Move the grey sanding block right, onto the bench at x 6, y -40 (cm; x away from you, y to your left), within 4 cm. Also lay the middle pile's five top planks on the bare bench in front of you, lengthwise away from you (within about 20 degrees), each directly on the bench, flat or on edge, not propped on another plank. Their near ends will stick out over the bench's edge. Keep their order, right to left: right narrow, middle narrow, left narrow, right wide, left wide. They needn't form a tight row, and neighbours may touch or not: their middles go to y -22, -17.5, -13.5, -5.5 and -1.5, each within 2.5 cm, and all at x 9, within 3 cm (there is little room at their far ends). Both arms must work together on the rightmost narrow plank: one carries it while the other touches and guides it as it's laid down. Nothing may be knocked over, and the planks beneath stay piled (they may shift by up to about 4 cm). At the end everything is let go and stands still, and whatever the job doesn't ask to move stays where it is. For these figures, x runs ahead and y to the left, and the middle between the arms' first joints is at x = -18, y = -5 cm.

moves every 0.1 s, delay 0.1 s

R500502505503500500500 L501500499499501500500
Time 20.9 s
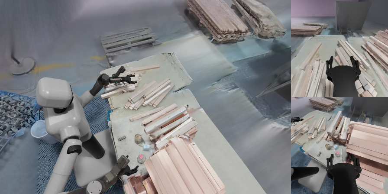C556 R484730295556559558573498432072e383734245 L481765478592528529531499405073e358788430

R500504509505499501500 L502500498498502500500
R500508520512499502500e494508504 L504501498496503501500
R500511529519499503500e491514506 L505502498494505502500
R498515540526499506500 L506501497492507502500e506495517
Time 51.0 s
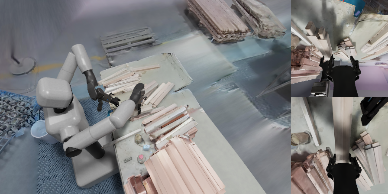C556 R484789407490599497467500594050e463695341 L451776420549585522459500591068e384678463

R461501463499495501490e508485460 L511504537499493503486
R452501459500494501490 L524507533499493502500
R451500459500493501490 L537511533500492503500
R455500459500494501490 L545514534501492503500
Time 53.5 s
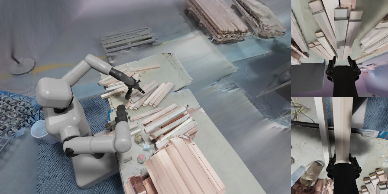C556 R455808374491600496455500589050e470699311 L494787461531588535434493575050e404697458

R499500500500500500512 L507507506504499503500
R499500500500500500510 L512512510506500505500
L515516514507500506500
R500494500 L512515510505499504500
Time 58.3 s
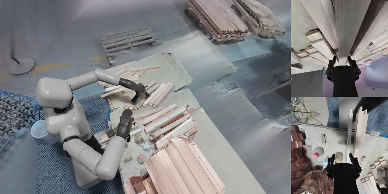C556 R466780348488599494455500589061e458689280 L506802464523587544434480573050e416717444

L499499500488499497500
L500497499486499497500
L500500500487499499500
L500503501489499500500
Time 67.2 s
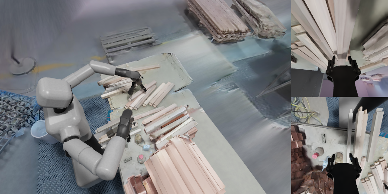C556 R466780348488599494455500589061e458689280 L497802476525594522434500575055e406711459

hold
hold
L501500500500500500460
L501500500500500500460
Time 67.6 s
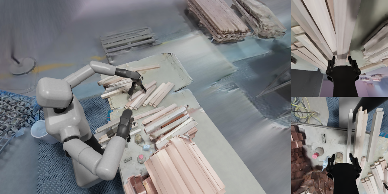C556 R466780348488599494455500589061e458689280 L497802476525594522434500575049e406712459

L500500499500500500460
L499501499500500501465
L499501499500500501465
L500501499499500500465
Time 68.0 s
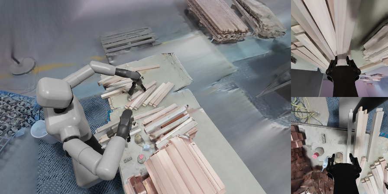C556 R466780348488599494455500589061e458689280 L498802476525594522434500575036e407712458

L499495498
L497489498
L494478494
L492469491501501499490
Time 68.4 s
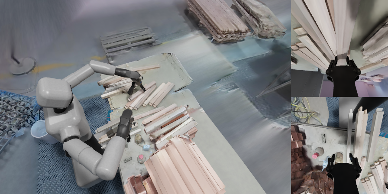C556 R466780348488599494455500589061e458689280 L496800475524595521434500575036e405710460

L485472482
L478479475500503499490
L468489464499505500490e474485520
L463493458500505499490e474489519
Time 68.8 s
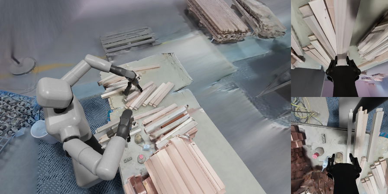C556 R466780348488599494455500589061e458689280 L488793466525595521436499577036e398701465

L459497451500506499490
L457496450500506499490
L457496451500506500490
L457496451500506500490
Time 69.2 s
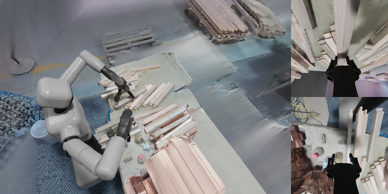C556 R466780348488599494455500589061e458689280 L470793447526594520442500581036e390697471

L457497451500506499490
L457497451500506499490
L457497451500506500490
L457498450500507500490
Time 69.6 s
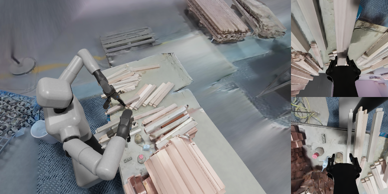C556 R466780348488599494455500589061e458689280 L451793427528594517447500585036e388694471

L461498454500507499490e512483483
L465498459500506500490e515481479
L474501471501504499490
L480504476501503499490
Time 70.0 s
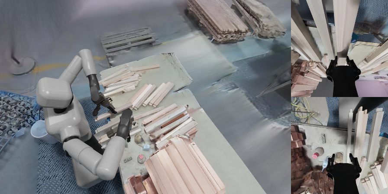C556 R466780348488599494455500589061e458689280 L436793410529595515454500589036e393690465

L486512483
L491518489e515499484
L495523495e514501486
L498524500
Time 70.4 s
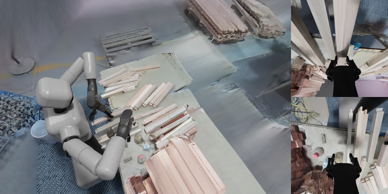C556 R466780348488599494455500589061e458689280 L430799404530594514456500590036e399691459

L500520501
L500515501
L501509500
L501507500
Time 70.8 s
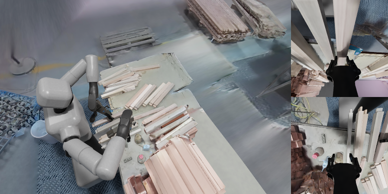C556 R466780348488599494455500589061e458689280 L429806404529594515456500590036e403694457

L502506500
L502506501
L503503501
L503501500
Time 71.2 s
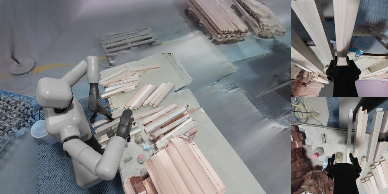C556 R466780348488599494455500589061e458689280 L429808404529594515456500590036e404695456

L503499500
L502499500
L502499500
L502499500
L502499500
L502499500
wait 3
L501500500500501500514
L500500500500501500508
L500500500500500500506
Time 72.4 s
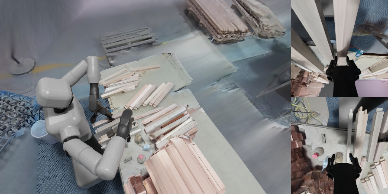C556 R466780348488599494455500589061e458689280 L430808404530594515456500590040e404695456

hold
L499495500
L499489500
L500476501
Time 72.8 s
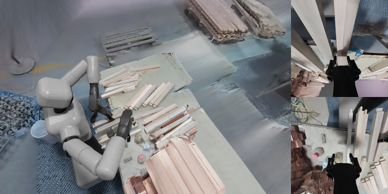C556 R466780348488599494455500589061e458689280 L430807404530594515456500590044e403694457

L500466501
L505459509498500502500
L508457516497500504500
L515459527496498505500
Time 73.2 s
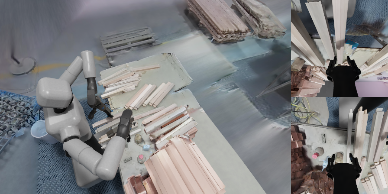C556 R466780348488599494455500589061e458689280 L429794406526596513457499590044e394687461

L518463532495498506500e458482518
L517469531496498506500e467484510
L515473528498498505500
L510482519498498503500
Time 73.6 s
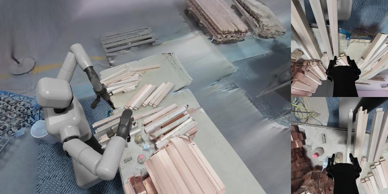C556 R466780348488599494455500589061e458689280 L435780417516598508456500590044e380681468

L507488513498499502500
L502495507e495490495
L501499503e498489494
L500500503
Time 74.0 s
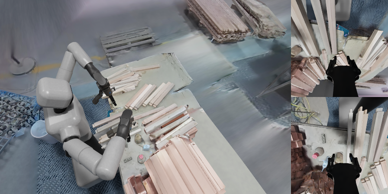C556 R466780348488599494455500589061e458689280 L437776421513599506455501590044e376679469

hold
hold
hold
hold
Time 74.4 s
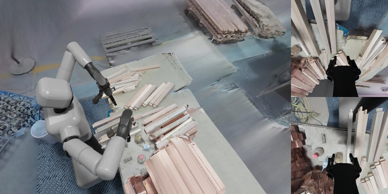C556 R466780348488599494455500589061e458689280 L437776421513599506455500589044e376678468

hold
hold
hold
hold
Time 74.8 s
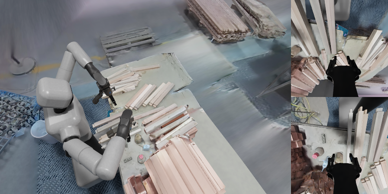C556 R466780348488599494455500589061e458689280 L437776421513599506455500590044e376678468

hold
hold
hold
hold
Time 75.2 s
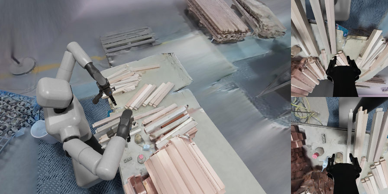C556 R466780348488599494455500589061e458689280 L437776421513599506455500590044e376678468

done
